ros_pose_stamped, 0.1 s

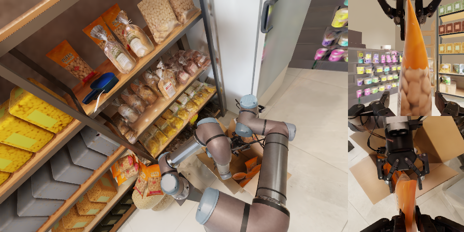R 608 82 884, 12 -9 -99, 58 81 0, 20. L 597 83 771, 87 -50 0, -50 -87 0, 80. Camera 165 -101 1802, 18 60 -78, 67 -65 -35
right_pose: {position: {x: 0.6080, y: 0.0816, z: 0.8844}, orientation: {x: 0.303, y: 0.950, z: -0.024, w: 0.070}}
right_gripper: {position: 0.0198}
left_pose: {position: {x: 0.5975, y: 0.0830, z: 0.7707}, orientation: {x: 0.683, y: -0.183, z: 0.683, w: 0.180}}
left_gripper: {position: 0.0797}

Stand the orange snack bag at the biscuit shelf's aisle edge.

right_pose: {position: {x: 0.6080, y: 0.0816, z: 0.8845}, orientation: {x: 0.303, y: 0.950, z: -0.024, w: 0.070}}
right_gripper: {position: 0.0194}
left_pose: {position: {x: 0.6015, y: 0.0808, z: 0.7727}, orientation: {x: 0.683, y: -0.183, z: 0.684, w: 0.181}}
left_gripper: {position: 0.0795}
